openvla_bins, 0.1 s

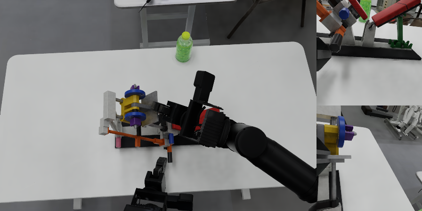R -4 4 921, -61 -21 76, 73 23 65, 6. L 14 190 1067, 24 -60 76, 8 79 60, 0. Camera 1107, 0 -37 -93

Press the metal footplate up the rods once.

128 128 128 128 128 128 0 128 128 128 128 128 128 0
